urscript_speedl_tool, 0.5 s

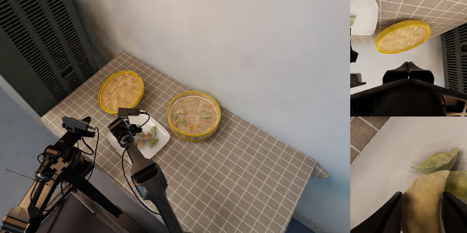R -227 1000 539, -1 91 41, 100 3 -5, 31. L -393 901 540, 27 35 90, -95 -8 32, 0. Camera 1061, 0 85 52, 100 0 0

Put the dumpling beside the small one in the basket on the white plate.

speedl(in_tool([-0.028, -0.014, 0.048, -0.01, -0.05, -0.04]), a=5) # right
rq_move(187) # right
speedl(in_tool([0.000, 0.000, 0.000, 0.00, 0.00, 0.00]), a=5) # left
rq_move(255) # left
